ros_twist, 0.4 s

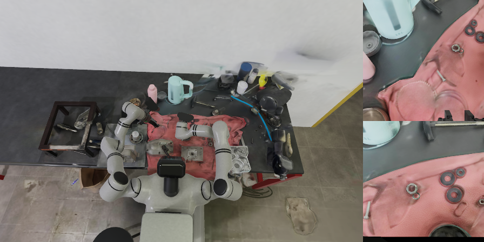R 417 -68 33, 36 -10 -93, -26 -97 0, 19. L 445 130 111, 24 -29 -93, -77 -64 0, 25. Camera -149 -36 1264, 47 0 -88, 3 -100 2

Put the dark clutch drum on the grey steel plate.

right_twist: {linear: {x: 0.003, y: -0.056, z: 0.159}, angular: {x: 0.01, y: -0.14, z: 0.27}}
right_gripper: {position: 0.018}
left_twist: {linear: {x: -0.015, y: -0.124, z: -0.023}, angular: {x: 0.01, y: -0.01, z: 0.22}}
left_gripper: {position: 0.024}
